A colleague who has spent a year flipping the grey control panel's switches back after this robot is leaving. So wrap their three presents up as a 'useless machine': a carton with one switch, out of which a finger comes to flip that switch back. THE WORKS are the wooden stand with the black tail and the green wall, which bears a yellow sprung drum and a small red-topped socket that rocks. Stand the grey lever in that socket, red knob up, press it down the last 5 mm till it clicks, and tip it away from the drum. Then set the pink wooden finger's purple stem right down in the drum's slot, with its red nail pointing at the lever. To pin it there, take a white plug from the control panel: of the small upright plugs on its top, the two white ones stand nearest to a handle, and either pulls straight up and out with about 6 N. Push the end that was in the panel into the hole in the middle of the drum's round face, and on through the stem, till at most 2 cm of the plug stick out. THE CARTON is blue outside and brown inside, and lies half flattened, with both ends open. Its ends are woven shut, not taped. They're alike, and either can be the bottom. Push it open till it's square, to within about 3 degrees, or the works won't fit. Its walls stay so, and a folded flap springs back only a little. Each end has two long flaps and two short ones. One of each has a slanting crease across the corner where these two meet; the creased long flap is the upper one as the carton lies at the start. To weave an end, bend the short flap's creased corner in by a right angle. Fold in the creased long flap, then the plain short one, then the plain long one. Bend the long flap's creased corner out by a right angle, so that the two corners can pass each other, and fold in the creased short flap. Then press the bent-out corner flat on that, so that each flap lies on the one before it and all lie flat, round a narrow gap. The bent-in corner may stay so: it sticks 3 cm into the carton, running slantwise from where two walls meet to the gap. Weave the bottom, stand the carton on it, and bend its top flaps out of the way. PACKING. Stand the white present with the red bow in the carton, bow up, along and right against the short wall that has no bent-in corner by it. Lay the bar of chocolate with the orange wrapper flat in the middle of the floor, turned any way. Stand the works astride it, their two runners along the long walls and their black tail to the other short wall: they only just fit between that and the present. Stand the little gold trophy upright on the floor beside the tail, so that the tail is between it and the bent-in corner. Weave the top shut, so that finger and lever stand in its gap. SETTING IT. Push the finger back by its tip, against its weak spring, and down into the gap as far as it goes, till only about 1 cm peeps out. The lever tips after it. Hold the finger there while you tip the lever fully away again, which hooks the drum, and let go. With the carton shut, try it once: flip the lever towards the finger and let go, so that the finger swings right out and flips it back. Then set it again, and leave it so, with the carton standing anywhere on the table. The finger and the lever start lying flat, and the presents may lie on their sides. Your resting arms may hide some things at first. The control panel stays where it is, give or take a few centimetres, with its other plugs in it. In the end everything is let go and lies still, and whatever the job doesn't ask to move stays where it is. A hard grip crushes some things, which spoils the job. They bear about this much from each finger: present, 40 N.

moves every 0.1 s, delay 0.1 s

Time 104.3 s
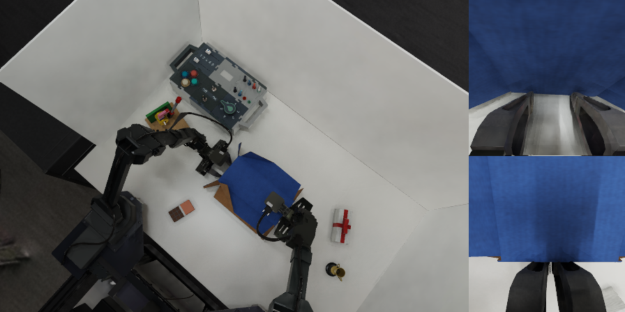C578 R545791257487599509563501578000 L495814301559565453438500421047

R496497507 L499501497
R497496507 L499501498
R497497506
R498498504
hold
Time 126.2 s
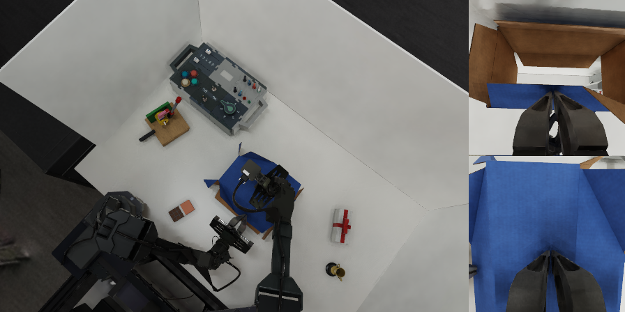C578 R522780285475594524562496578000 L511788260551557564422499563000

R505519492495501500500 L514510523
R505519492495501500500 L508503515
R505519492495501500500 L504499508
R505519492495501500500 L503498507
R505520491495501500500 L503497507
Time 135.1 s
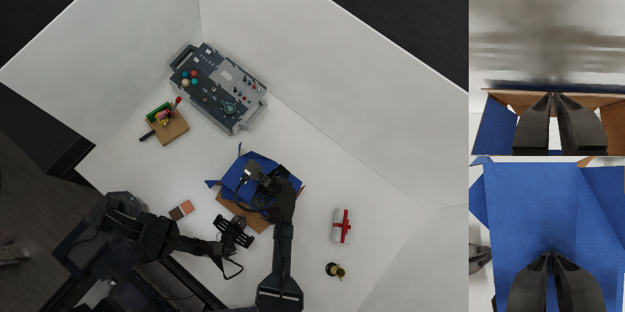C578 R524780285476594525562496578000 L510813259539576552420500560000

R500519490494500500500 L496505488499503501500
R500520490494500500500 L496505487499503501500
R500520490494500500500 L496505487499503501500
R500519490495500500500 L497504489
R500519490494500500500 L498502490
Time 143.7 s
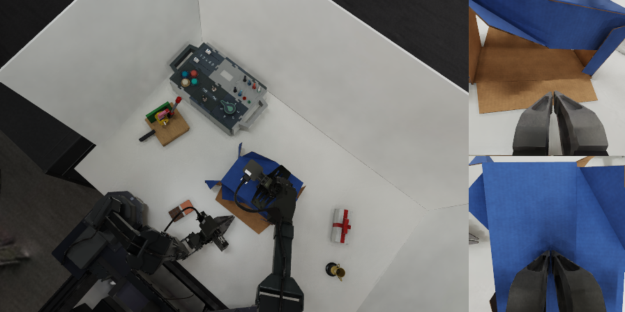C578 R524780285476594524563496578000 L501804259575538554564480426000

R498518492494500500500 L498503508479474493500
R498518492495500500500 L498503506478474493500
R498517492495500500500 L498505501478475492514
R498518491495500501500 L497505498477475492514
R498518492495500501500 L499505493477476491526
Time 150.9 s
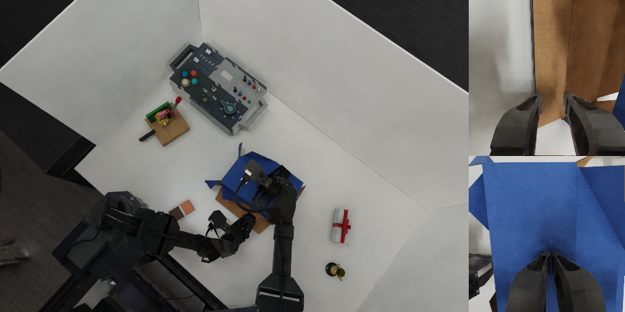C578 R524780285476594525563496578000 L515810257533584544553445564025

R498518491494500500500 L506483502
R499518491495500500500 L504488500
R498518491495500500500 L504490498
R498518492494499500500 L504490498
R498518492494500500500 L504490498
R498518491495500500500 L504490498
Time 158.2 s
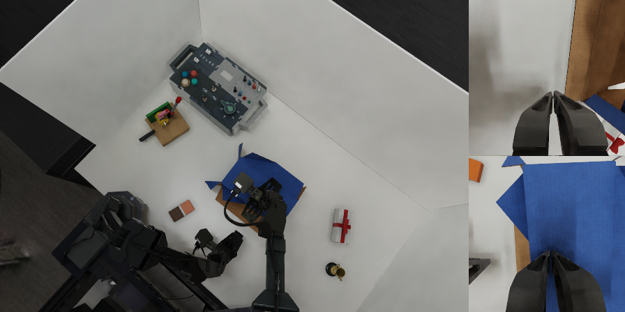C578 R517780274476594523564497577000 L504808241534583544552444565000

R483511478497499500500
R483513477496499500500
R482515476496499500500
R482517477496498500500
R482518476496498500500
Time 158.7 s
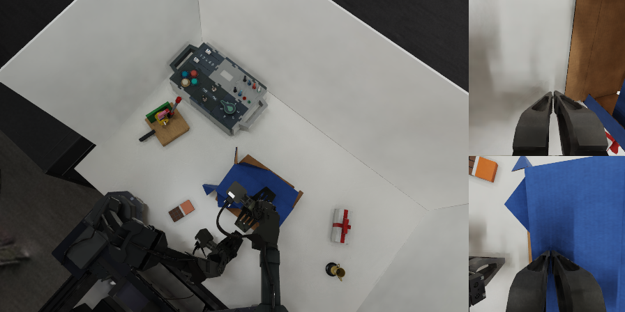C578 R511780267476594524564497577000 L504808241534583544552444565000

R483518476496498500500
R490516482495499500500
R496514488496499500500
R505510499496500499500
R511508506496500499500
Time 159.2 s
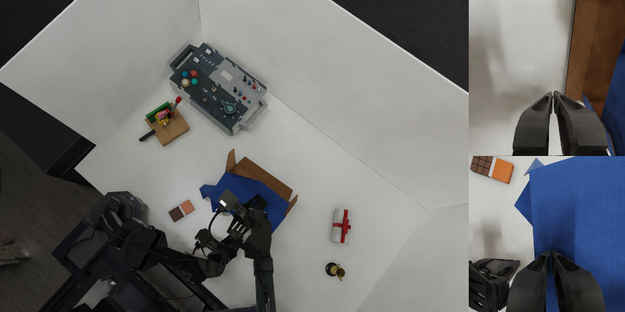C578 R505781262475594523563498578000 L504808241534583544552444565000

R515507511497500499500
R519506515
R521507517
R520508517
R520510515497500499500
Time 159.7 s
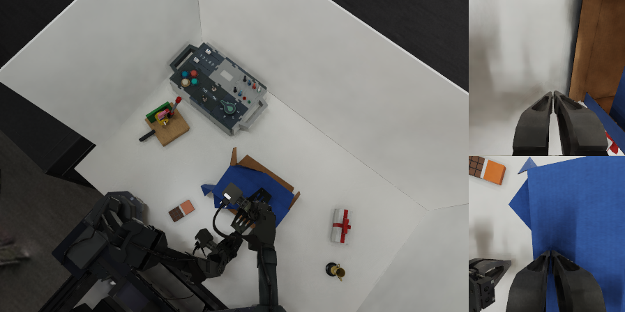C578 R509780267475594522563498578000 L504808241534583544552444565000

R519511514497499499500
R515511508497499499500
R513512507497500499500
R511513506496499499500
R511512506497499499500
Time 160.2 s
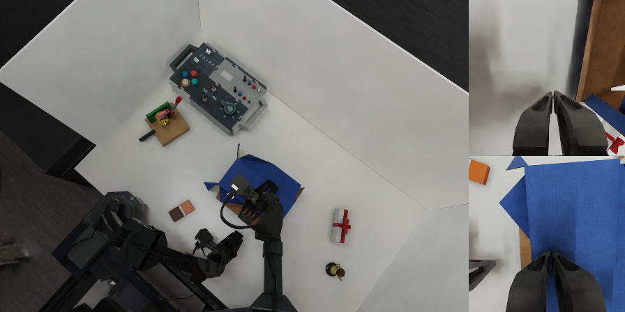C578 R514780274476594523563498577000 L504808241534583544552444565000

R509512503497499500500
R504512501497499500500
R500512501497499500500
R499511501497499499500
R497511502
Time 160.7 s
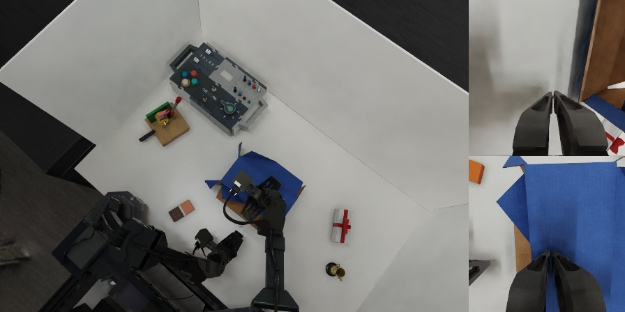C578 R516780276475594522563498578000 L504808241534583544552444565000

R496511503
R497510502
R499510501
R501511500
R501510500
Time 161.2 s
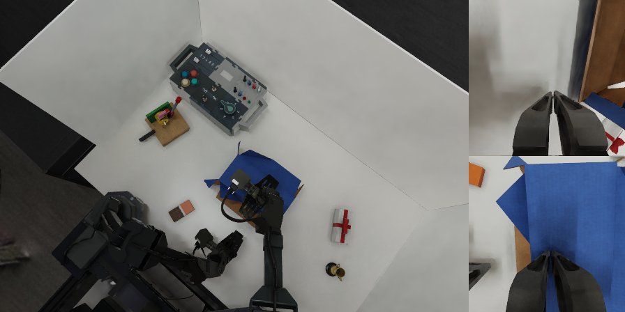C578 R515780277475594522563499578000 L504808241534583544552444565000

R501510499
R501510499
R501510499
R501511499
R502510499
R502510499
R502511499
R501511499
R501511499
R502510499
R502510499
R501511499
R502511499
R501511499 L499502504506508503500
R502510499 L499503509512517506500
R502510499 L498504512517522508500
R501510499 L497507512519524509500
R502511499 L496509512520525510500
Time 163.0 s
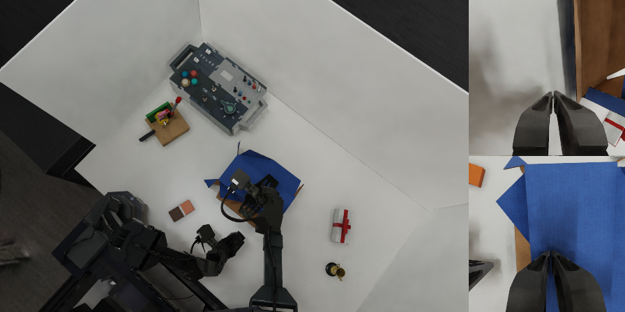C578 R514780277475595522563499578000 L505807244539579548565440546000

R502511499 L496509513520524511500
R502511499 L496509513520524511500
R501510499 L496509513520524510500
R502510499 L497509513520525510500
R502510499 L496509513520525511500
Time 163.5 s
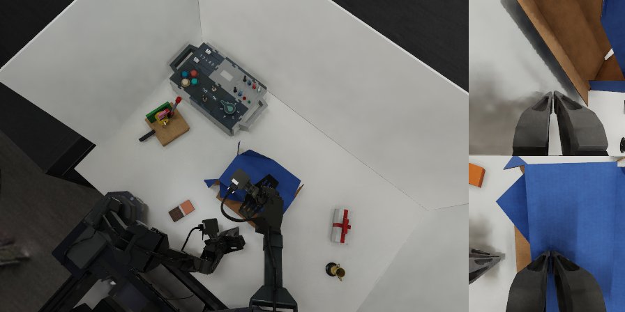C578 R514780277475595522563499578000 L504809249547570553582443502000

R502510499 L496509513520525511500
R502511499 L496509514520524511500
R502511499 L496509516520524511500
R502511499 L496510517520523510500
R502511499 L495510517520523510500
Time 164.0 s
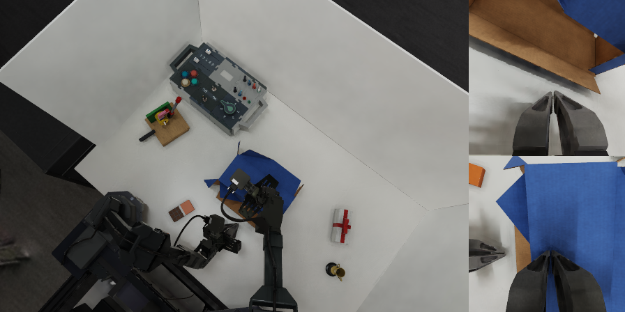C578 R514780277475595522563499578000 L504810252559562552581460456000

R502510499 L495510517520523510500
R501510499 L496508513514515508500
R502511499 L496506509507507505500
R502511499 L496506505503502503500
R502511499 L495506505502500502500
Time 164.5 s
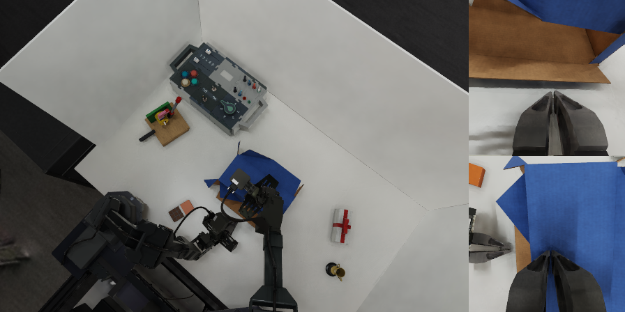C578 R514780277475595522563499578000 L504811256566558548570477432000

R502510499 L495506506
R502510499 L496505505
R502511499 L496504504
R502511499 L498502503
R502511499 L499502502
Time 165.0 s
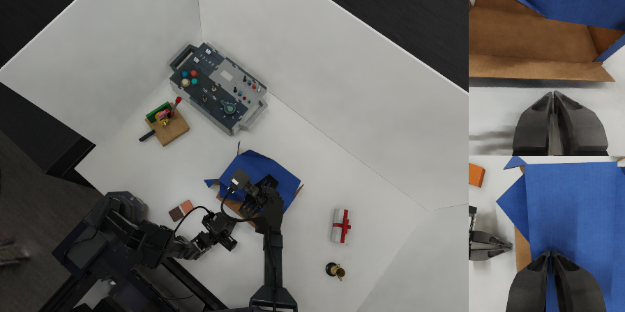C578 R514780277475595522563499578000 L503813257565558549570479432000

R502510499
R502510499
R502511499
R502511499
R502511499 L502501502
R502510499 L503501505
R502510499 L504501506
R501511499 L505501505
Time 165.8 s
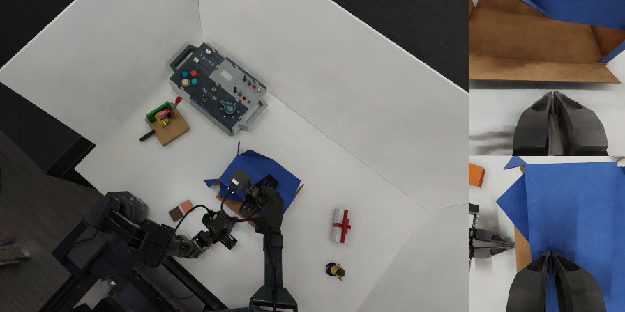C578 R514780277475595522563499578000 L503813258565558549570480432000

R502511499 L505503505
R502510499 L505502504
R501510499 L507501504
R502511499 L508501504
R502511499 L508500503
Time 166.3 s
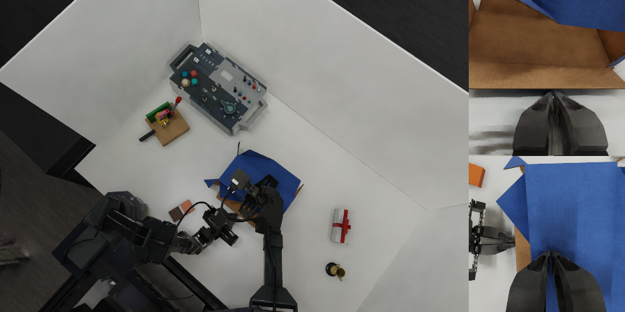C578 R514780277475595522563499578000 L504814261564559550570481432000

R501510499 L507497503
R502510499 L506495503
R502511499 L506494502
R502511499 L507492502
R502510499 L507489502
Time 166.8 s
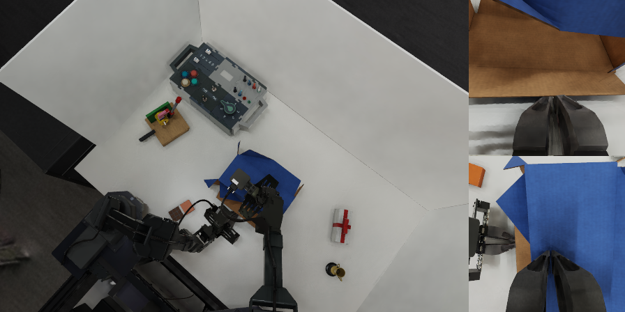C578 R514780277475595522563499578000 L505814263564559550570481431000

R502510499 L508488501
R502511499 L508486502
R502511499 L508485502
R502511499 L508486502
R502510499 L508487503
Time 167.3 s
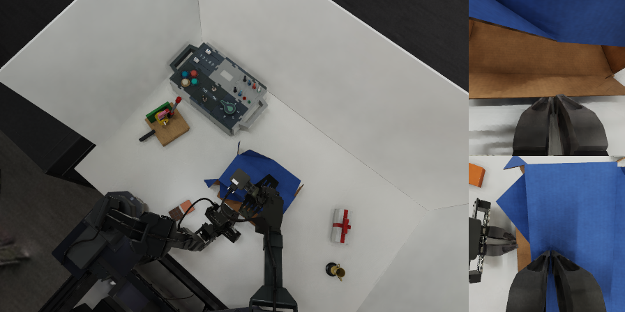C578 R514780277475595522563499578000 L506812264563559549570482431000

R502510499 L508487503
R502511499 L508487504
R502511499 L509487504
R502511499 L509487504
R502510499 L510487504
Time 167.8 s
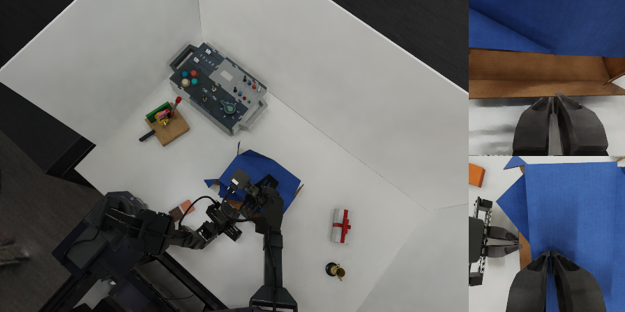C578 R514780277475595522563499578000 L507810265563560549570482431000

R502510499 L511488505
R501510499 L511489506
R502510499 L512489505500500497500
R502511499 L513488505500500497500
R502511499 L514487507499500496500
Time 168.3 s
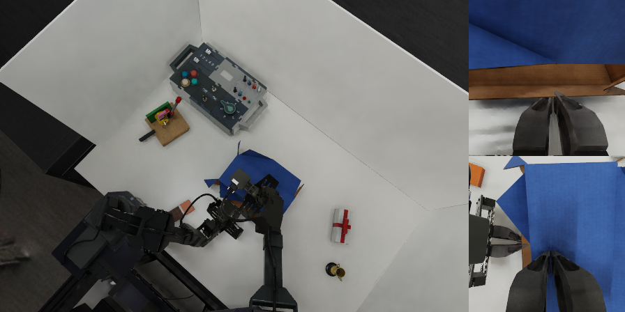C578 R514780277476595522563499578000 L508809267563560549570483431000

R502511499 L514488507499500496500
R502511499 L514487507499499496500
R501510498 L514486509499499496500
R501510498 L514486509499499496500
R501511497 L513486508499498495500
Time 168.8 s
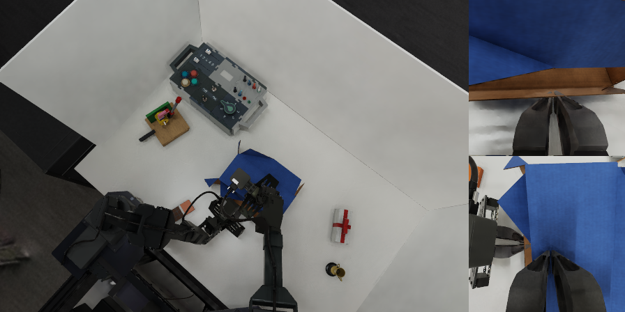C578 R515780277476594522563498578000 L509809269563561548570483430000

R501511497 L512487506500498495500
R501511497497500500500 L511487505499498496500
R501512497497500500500 L512487505500498496500
R500512497497499500500 L511487505500499495500
R501513496497500500500 L509488503499499496500
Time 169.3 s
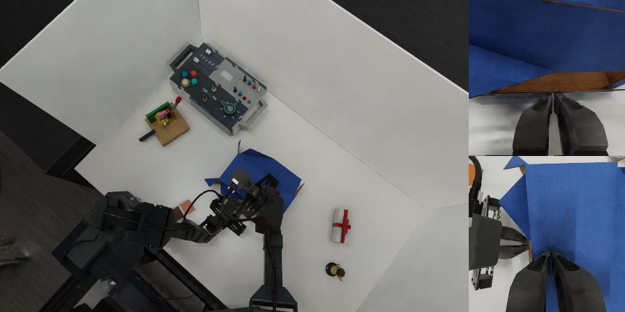C578 R515780278476594522563498578000 L511808270563560549570483431000

R500513496497499500500 L505493500
R500512496497499500500 L503497500
R501513496496499500500
R501513496496500500500
R501513496497499500500
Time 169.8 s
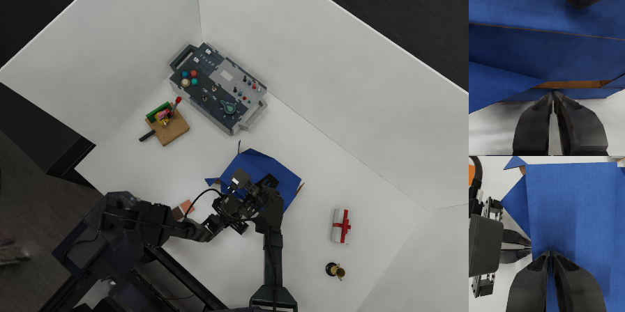C578 R515780278476594523563497577000 L513806271565559549570480431000

R501512496497499500500 L485501480
R501512496497499500500 L472501461
R501513495496499500500 L464497453501501500500
R501513496497499500500 L463494455502503499500
R501513496497499500500 L472480484503501497500
R501513496497499500500 L480469508504500494500
